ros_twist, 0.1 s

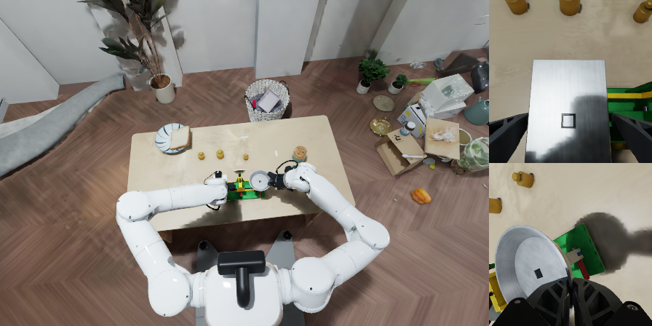R 443 -151 135, 25 44 -86, -42 -75 -51, 3. L 459 89 103, 43 0 -90, 2 -100 1, 78. Camera 1 -6 1289, 44 -2 -90, -5 -100 0

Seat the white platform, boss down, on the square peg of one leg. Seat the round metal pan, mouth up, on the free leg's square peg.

right_twist: {linear: {x: 0.000, y: 0.007, z: -0.027}, angular: {x: 0.00, y: 0.00, z: 0.00}}
right_gripper: {position: 0.000}
left_twist: {linear: {x: 0.000, y: 0.000, z: 0.000}, angular: {x: 0.00, y: 0.00, z: 0.00}}
left_gripper: {position: 0.079}
